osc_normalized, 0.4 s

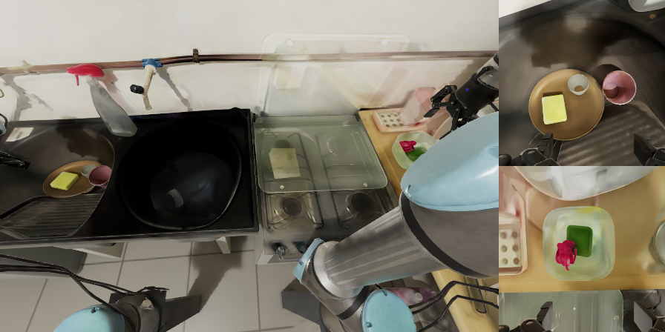R 476 -608 270, 0 0 -100, -100 -3 0, 87. L 469 730 135, 22 -8 -97, -34 -94 0, 88. Camera 77 -2 745, 50 -5 -86, -5 -100 3

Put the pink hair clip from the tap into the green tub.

done
